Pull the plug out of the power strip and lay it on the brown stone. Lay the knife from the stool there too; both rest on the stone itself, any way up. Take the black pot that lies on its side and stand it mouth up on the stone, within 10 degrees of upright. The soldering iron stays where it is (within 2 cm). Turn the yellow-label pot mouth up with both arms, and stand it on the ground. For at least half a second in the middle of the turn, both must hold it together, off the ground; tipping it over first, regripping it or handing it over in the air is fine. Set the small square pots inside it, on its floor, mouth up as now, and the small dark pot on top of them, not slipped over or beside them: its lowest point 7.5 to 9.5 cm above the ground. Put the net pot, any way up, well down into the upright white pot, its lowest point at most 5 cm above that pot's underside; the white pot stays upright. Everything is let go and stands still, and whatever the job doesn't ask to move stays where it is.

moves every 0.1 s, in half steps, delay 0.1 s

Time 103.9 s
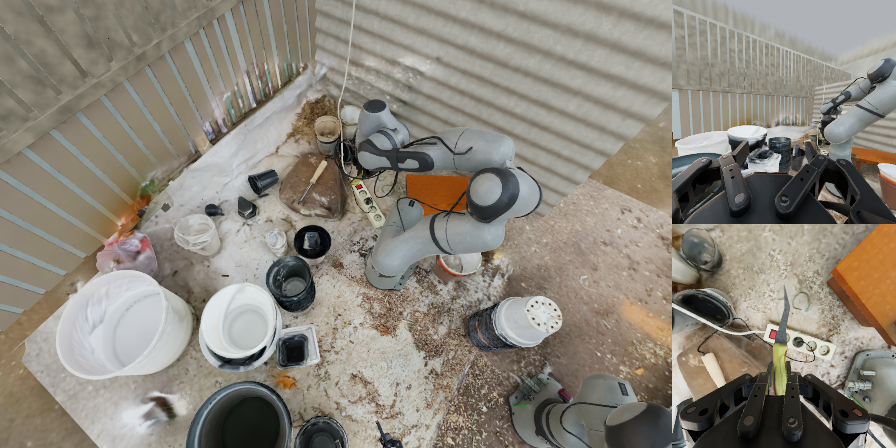C563 R519763439498600500571501430022e592654352 L508699234461490592592500539088e625644220

R366516490498472500490
R371518492500472500490
R373520491500472500490
R401546492500480500490e382466548
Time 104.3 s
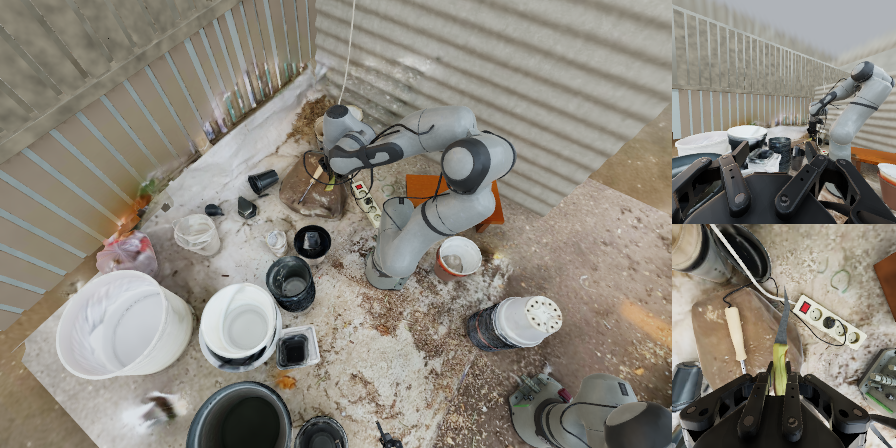C563 R492767436498600499585501447022e577647369 L508699234461490592592500539088e625644220

R431570498500486502490e370470534
R470576503500494502490
R486564500
R498540502
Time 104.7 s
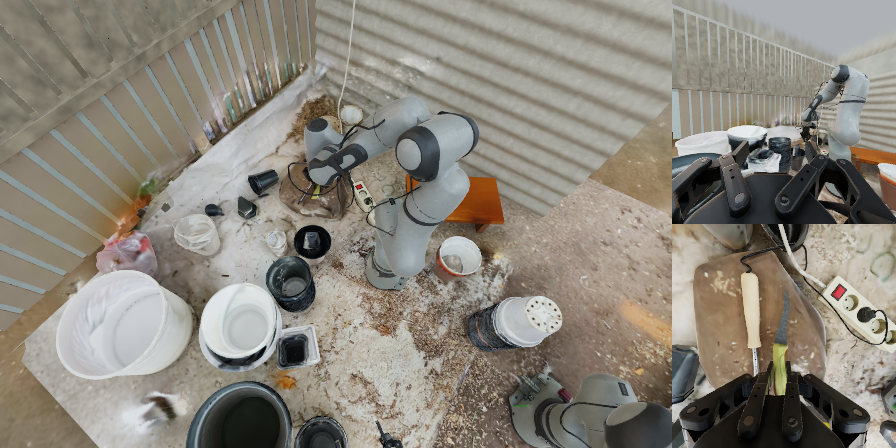C563 R479780435499600499589501454022e554642376 L508699234461490592592500539088e625644220

R498526502
R498510500
hold
hold
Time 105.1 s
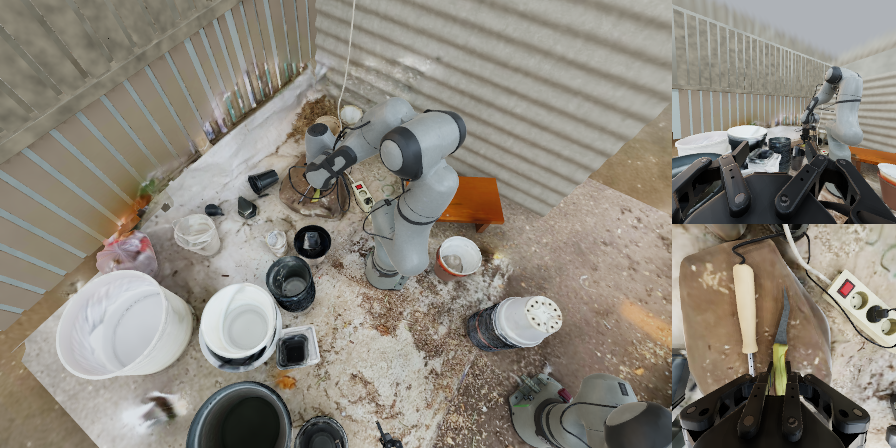C563 R479784435498600499589501454022e547641376 L508699234461490592592500539088e625644220

hold
R500500500500498500514
R500500500500498500512
R500500500500500500513
